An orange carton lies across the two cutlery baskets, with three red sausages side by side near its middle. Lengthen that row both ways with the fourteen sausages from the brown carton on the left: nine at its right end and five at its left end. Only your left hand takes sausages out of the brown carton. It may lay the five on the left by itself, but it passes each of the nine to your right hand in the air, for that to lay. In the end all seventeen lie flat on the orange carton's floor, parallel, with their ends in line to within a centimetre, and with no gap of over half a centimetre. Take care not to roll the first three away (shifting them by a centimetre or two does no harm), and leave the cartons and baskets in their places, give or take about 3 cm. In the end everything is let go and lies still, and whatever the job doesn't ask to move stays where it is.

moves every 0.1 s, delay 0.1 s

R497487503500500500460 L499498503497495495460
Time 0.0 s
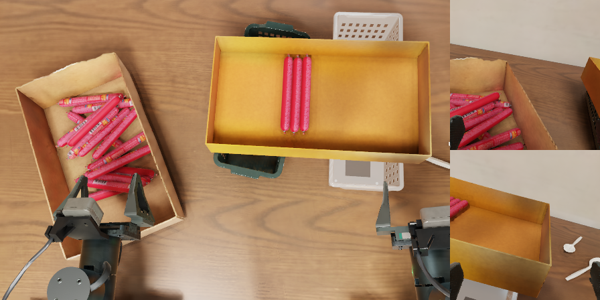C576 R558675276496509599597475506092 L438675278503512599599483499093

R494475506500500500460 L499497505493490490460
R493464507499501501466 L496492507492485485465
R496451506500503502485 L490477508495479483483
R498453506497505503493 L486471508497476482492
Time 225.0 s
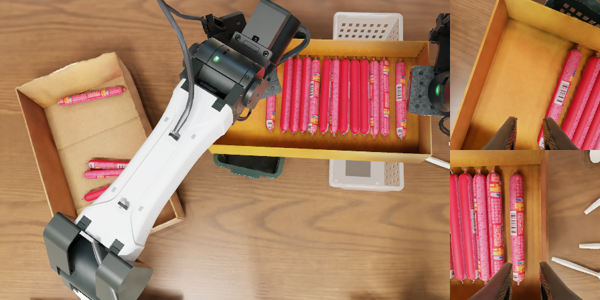C576 R564675310502594534600501491020 L491675318498592538596491528021

L465492500505482498500
L460488501506480498500
L458490501507478497500
L464493500505482498500
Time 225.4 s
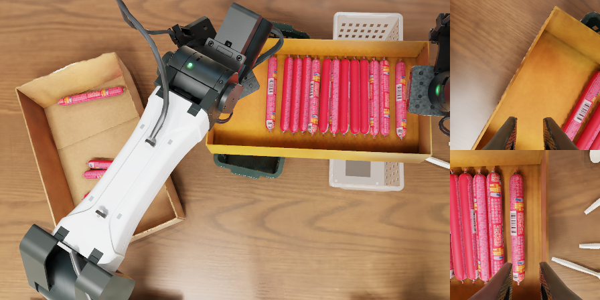C576 R564675310502594534600501491020 L482675317494591540588487545021

L461493501505480498500
L458496501506479498500
L464496501505482499500
L461497501505480499500
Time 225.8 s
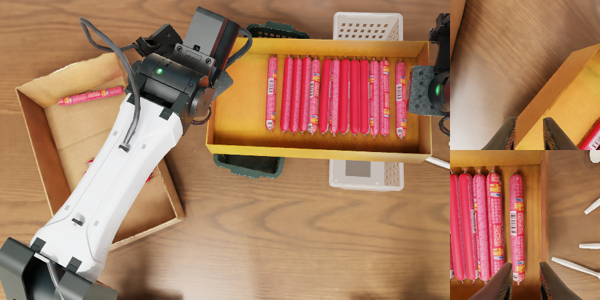C576 R564675310502594534600501491020 L471676317489591541578482560021

L459498502506479498500
L464498501505482499500
L461499501505481499500
L459501501506479498500
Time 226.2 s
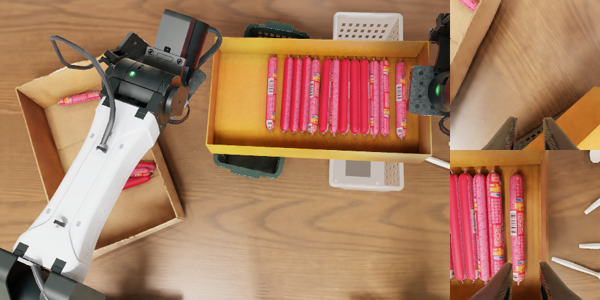C576 R564675310502594534600501491020 L461677318484590541565478573021

L465500500505483499500
L462501500505481499500
L460501501505479498500
L465500500504482499500
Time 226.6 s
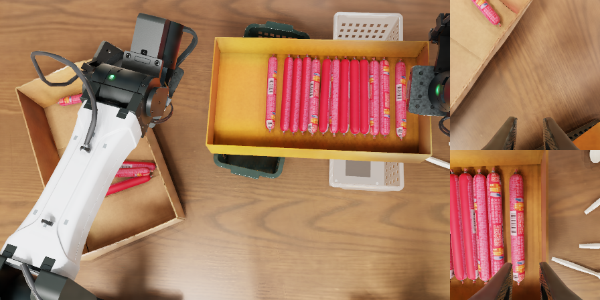C576 R564675310502594534600501491020 L451680319480589541550473582021

L462501500505481499500
L460502500506479498500
L465501499504482499500
L462501499504481499500
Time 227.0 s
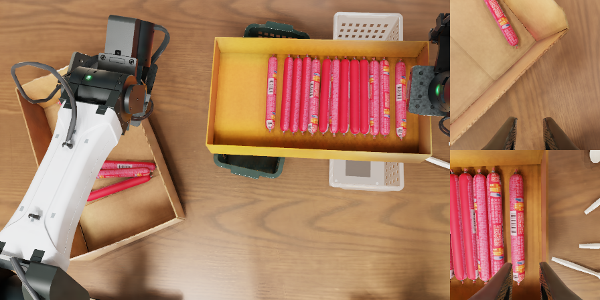C576 R564675310502594534600501491020 L441683320475589539532469590021

L461503500505479499500
L466503499504483499500
L465505498503482499500
L467506499503483499500
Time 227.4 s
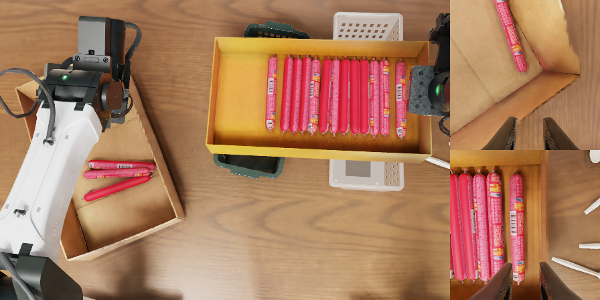C576 R564675310502594534600501491020 L431684320471588538514464592021

L466507499502482499500
L469509498501485500500
L473510499500488500500
L476512499499490501500
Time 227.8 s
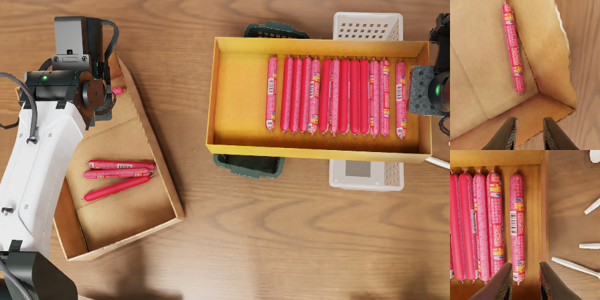C576 R564675310502594534600501491020 L423684321468587538499460591021

L479513498498492501500
L482512498497493501500
L483512497497494501500
L484511498497494501500
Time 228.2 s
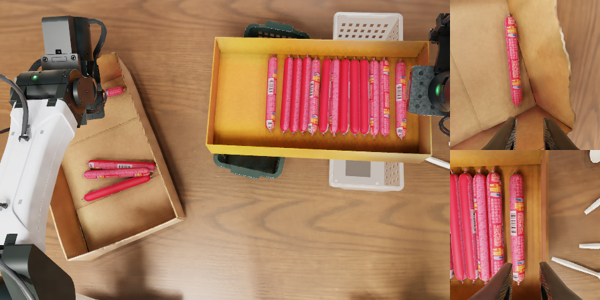C576 R564675310502594534600501491020 L418685321467587537492459591021

L484510499498494501500
L485509499498494501500
L487508499498496501500
L490507500498497502500
